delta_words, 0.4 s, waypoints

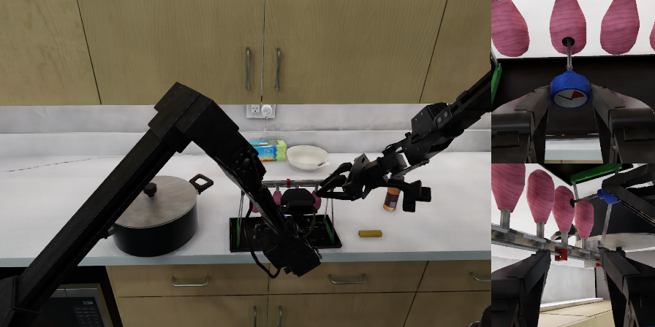R 181 392 607, -67 66 34, -46 -1 -89, 39. L 90 481 599, -6 32 94, 100 1 6, 29. Camera 591, 0 47 88, 100 0 0

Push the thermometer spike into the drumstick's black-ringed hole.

R tipaway 0 open 1 L left 2 up 1 away 6 tipaway 0 close 29
